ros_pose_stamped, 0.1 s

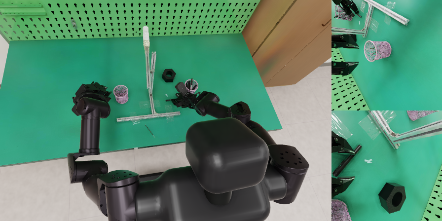R 593 -98 23, 56 37 -74, 63 -77 9, 50. L 574 318 205, 49 -37 -79, 75 65 16, 29. Camera 7 184 1154, 40 -17 -90, -15 -98 11
right_pose: {position: {x: 0.5931, y: -0.0984, z: 0.0226}, orientation: {x: -0.874, y: -0.326, z: -0.351, w: 0.082}}
right_gripper: {position: 0.0497}
left_pose: {position: {x: 0.5742, y: 0.3179, z: 0.2046}, orientation: {x: 0.416, y: 0.849, z: -0.063, w: 0.320}}
left_gripper: {position: 0.0288}

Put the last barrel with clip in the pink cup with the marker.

right_pose: {position: {x: 0.5940, y: -0.0973, z: 0.0183}, orientation: {x: -0.875, y: -0.323, z: -0.351, w: 0.081}}
right_gripper: {position: 0.0088}
left_pose: {position: {x: 0.5744, y: 0.3180, z: 0.2048}, orientation: {x: 0.416, y: 0.849, z: -0.064, w: 0.321}}
left_gripper: {position: 0.0295}
